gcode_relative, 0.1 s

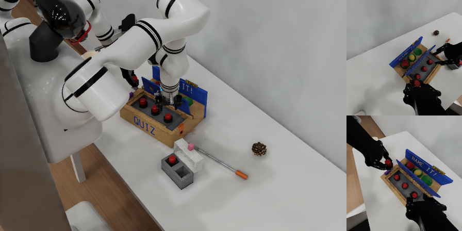R 360 -21 128, 25 34 -91, 82 -58 1, 43. L 335 145 156, 30 -21 -93, -58 -81 0, 32. Camera -260 -773 1032, 46 55 -70, 76 -65 0

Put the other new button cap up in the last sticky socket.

T1 G91 G1 X-1.4 Y0.5 Z-4.5 A0.0 B0.1 C0.0 S44.1
T2 G91 G1 X0.0 Y0.0 Z0.0 A0.0 B0.0 C0.0 S0.0
